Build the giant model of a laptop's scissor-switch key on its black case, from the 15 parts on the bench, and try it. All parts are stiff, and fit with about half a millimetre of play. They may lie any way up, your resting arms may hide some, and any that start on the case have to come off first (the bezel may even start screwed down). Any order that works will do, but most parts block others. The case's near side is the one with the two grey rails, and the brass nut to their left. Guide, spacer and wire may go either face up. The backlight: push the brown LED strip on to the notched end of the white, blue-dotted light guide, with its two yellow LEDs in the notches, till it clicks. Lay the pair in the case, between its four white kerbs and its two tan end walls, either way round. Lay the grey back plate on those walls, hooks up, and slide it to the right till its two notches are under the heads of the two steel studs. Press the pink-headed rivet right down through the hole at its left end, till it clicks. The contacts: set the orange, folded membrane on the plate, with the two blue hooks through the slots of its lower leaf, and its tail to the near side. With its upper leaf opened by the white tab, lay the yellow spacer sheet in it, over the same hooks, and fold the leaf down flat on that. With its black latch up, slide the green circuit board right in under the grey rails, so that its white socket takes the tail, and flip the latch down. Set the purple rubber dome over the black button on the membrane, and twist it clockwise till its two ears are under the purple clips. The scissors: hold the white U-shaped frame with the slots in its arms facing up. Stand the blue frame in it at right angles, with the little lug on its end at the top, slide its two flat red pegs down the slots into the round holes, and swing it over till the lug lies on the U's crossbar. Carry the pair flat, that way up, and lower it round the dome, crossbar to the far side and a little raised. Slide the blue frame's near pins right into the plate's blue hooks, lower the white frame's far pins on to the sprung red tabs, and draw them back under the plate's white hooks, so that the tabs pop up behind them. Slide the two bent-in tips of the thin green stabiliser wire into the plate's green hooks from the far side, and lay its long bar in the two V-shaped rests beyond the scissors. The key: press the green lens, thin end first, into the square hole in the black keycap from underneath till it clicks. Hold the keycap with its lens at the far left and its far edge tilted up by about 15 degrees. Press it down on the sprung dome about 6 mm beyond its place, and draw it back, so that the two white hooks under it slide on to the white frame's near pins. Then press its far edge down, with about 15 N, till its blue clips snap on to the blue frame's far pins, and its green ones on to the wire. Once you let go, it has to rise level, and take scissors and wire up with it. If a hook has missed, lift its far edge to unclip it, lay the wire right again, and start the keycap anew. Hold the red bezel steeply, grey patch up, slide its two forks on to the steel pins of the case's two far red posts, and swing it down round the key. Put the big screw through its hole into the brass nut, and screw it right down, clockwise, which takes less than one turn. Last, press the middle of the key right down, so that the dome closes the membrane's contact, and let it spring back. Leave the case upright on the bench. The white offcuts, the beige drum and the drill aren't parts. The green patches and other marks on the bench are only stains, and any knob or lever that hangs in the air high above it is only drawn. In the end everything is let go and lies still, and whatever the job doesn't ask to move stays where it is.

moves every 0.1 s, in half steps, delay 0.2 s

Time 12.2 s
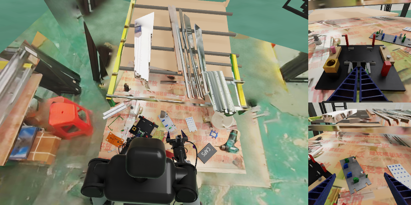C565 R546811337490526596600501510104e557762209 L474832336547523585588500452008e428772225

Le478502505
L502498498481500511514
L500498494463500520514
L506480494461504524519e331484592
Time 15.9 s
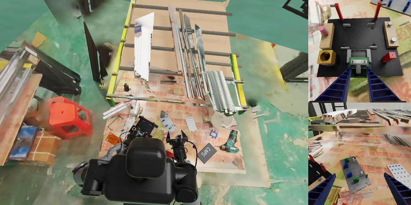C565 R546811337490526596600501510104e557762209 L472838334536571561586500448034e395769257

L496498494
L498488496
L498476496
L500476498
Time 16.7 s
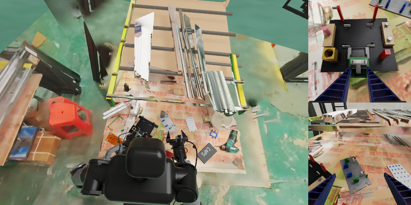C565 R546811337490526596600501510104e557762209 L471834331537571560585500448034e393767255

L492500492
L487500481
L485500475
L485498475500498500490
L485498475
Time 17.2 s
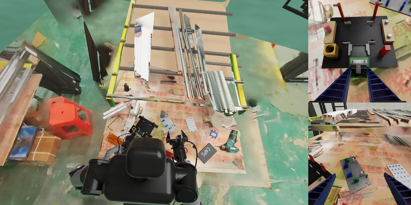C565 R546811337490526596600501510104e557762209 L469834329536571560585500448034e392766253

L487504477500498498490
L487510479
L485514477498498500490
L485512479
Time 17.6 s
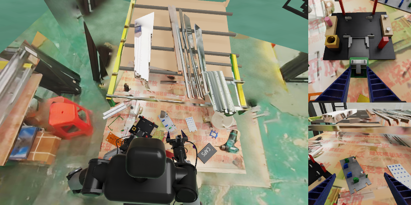C565 R546811337490526596600501510104e557762209 L467835324536570561586500449034e390764248

L493518490
L496526498
L498530502
L500524500e514510491
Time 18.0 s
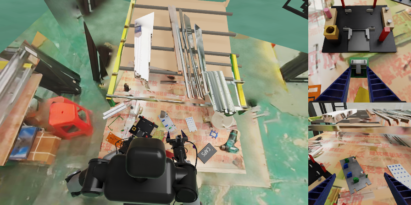C565 R546811337490526596600501510104e557762209 L465838321536571561586499450034e389763244

L500512500e512508491
L500506500
L500504502
L500504502
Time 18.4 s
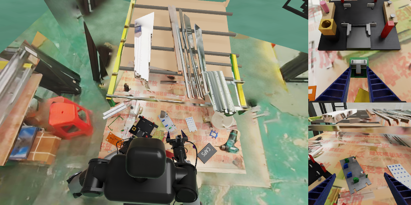C565 R546811337490526596600501510104e557762209 L465842321536571561586500450034e391765243

hold
hold
L502500502500498500514
L500500502500498500514
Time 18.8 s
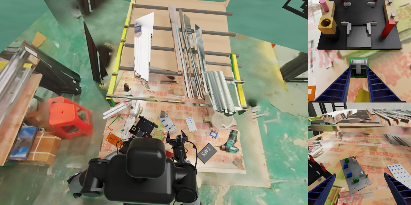C565 R546811337490526596600501510104e557762209 L465842321536571561586499450034e392765243

L500500500502500500510
hold
L496490494
L493480490
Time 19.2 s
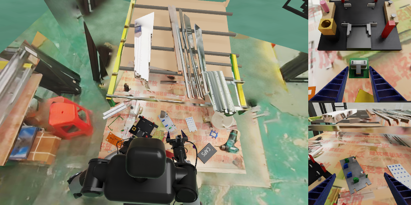C565 R546811337490526596600501510104e557762209 L465842321535571561587500450046e392765242

L493474488
L494482492
L496480492
L493476490
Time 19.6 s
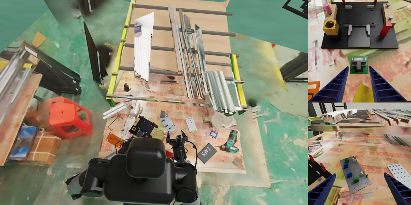C565 R546811337490526596600501510104e557762209 L464839319535571561587500450046e390763241

L495474488
L493474488
L493474488
L493474490
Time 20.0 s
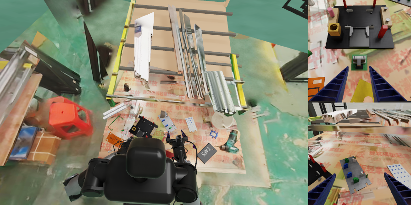C565 R546811337490526596600501510104e557762209 L462834317535571561587500450046e388761239

L494476490
L498486494
L500496498
hold
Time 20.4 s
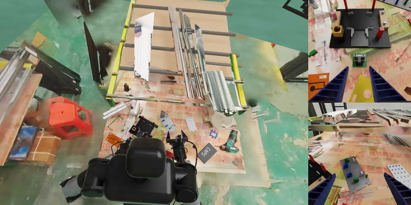C565 R546811337490526596600501510104e557762209 L461829315535571561587500450046e385758238

hold
R545520516478496495494 L518494461500534494491
R589538532456494492494 L536490420503568488491
R610530547453492488491 L537490406509576486488
R606532547453490488494 L539492406513574483492
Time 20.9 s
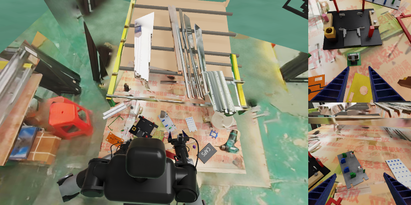C565 R555817340489543590599501511099e569759217 L465828306553568551572497430038e379752243

R610534547451490488494 L537494404515574477500
R610538545451490488500 L535494406519572473500
R612538546451490488500 L515502447513540487500
R616540542450490490500 L499506486502510500500
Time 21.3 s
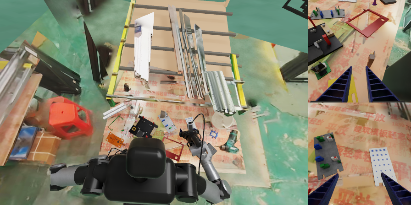C565 R573824347487570570598500518091e594751238 L474825289581553525530498405031e370742254

R573520530472496493500
R527504513494502496500
R500504496
hold
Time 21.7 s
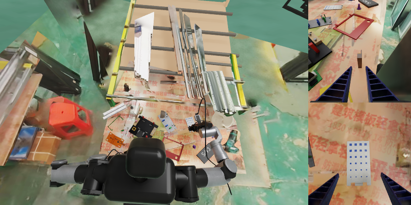C565 R590830354488586549597500523090e602741262 L475825285585550517520501402031e370741258

hold
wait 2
R496500500
R494500502
R496500502
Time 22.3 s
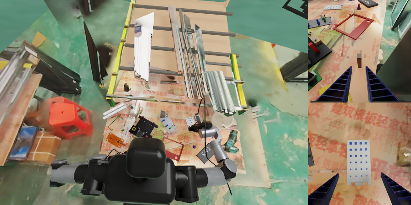C565 R590830353489587549597500523090e602741262 L475825285585550517520500402031e370741258

hold
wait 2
R498510502 L506510500
R498518504 L514520503
R500520506 L518524503
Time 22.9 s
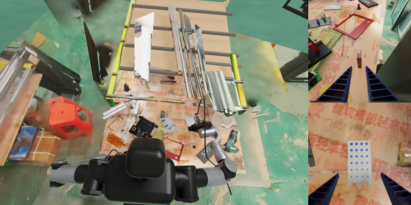C565 R589830354488586549597500523090e601742262 L475826285585550517519500402031e371743258

R500520508 L516524505
R500520508 L516526505
R500520506 L516526505
R502512504 L510516500
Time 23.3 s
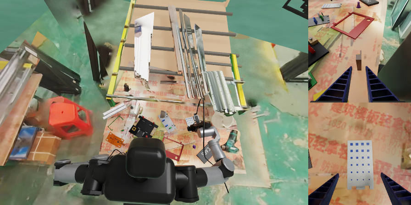C565 R589834355488587549597500523090e600744263 L478830285585550517519500402031e373746259

R502516504 L508514500
R502524508 L512518503
R500526508 L514518505
R500522508 L512518503500502500500
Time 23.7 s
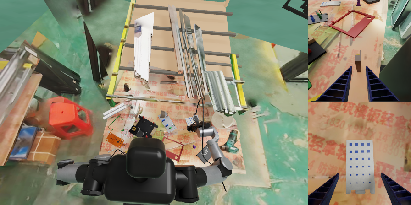C565 R589838356488587549597500523090e598746265 L481834286585550517520500402031e376750259

R500514504 L506512500
R502514504 L502504500
R502516506 L504502500
R500518506 L504502502
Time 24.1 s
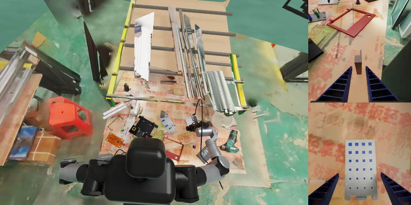C565 R589842357489587549597500523090e595749267 L483836286585550516519500402031e378753260

R500510504
R500506502
R500504502
R500502502500500502469 L502500500500500498469
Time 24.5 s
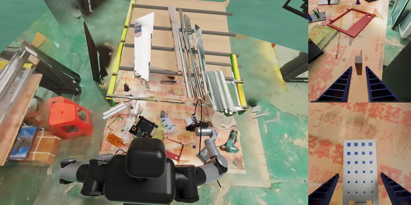C565 R588844358489587549597500523090e594750268 L483836286585550516519500402031e378753261

R502502500500500502469 L502500498500500498469
R502502500500500500482 L500500500500500500484
R502502500500500500488 L498500500500500500490
R502500500500500500488 L498500500500500500490
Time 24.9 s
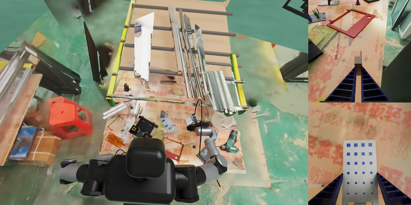C565 R588845358488586549597500524071e594750269 L483836286585549516519500402012e378753260

R502500498498502500488 L498502500500500500490
R502490498 L498490502
R502478498 L500476502
R502478500 L502476500
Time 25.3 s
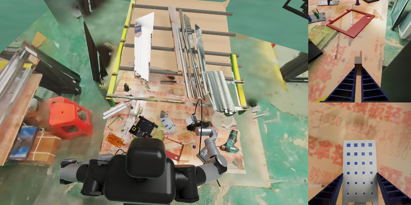C565 R588844358488587548597501523071e594750269 L483836286585550516518500402012e377753261

R502478502 L502476498
R502474500 L500474500
R504476500 L502478500
R502490500 L502490500
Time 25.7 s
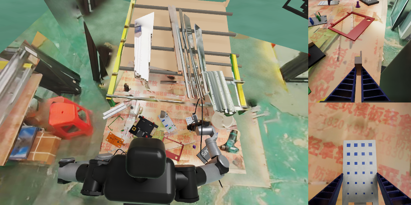C565 R588840358488587548597501523071e596748268 L483832286585550516518500402012e376750261

hold
hold
hold
R450488504503506514490
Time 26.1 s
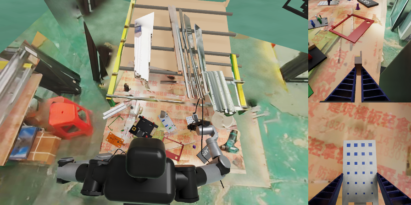C565 R588838358488587548597501523071e597747267 L483830286585549516518500402012e375749262

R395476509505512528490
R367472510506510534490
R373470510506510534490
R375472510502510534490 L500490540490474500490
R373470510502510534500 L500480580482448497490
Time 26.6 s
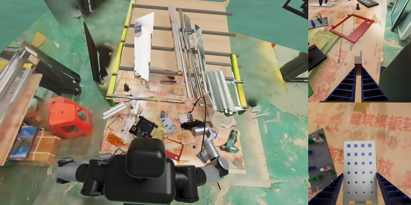C565 R568833360475582552597519515066e594751265 L483830286585549516518500402012e375750261

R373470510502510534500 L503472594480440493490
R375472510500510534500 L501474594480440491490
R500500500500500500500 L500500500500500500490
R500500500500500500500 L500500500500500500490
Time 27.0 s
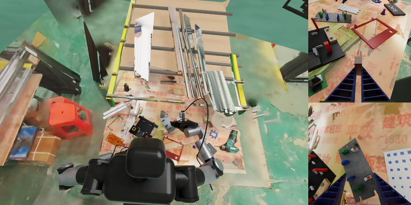C565 R542828362460573555590543508059e589757264 L483826302577551538551487415012e377753253

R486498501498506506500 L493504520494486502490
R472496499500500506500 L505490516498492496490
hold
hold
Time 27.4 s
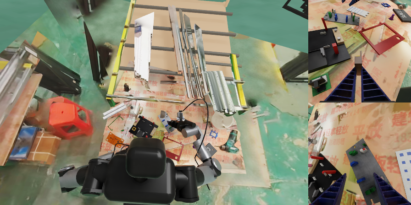C565 R538827362459572556589546507059e587759265 L484825304575551542555485418012e379754251

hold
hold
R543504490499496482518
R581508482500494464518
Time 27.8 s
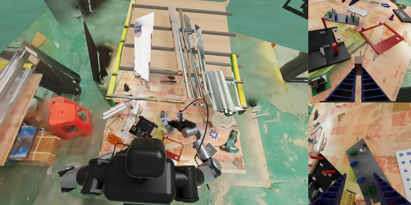C565 R538827362459572556589546506059e588758264 L483826304575551541555485418012e379754251

R593506479498492456523
R589508474496490458514
R591506476494490458507
R591508474492490458500
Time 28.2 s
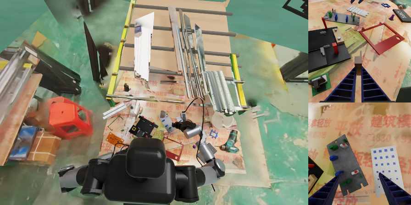C565 R555829358476581553597522510085e592754264 L483826304575551541555485418012e379754251

R549502488495494478500
R510500498
hold
hold
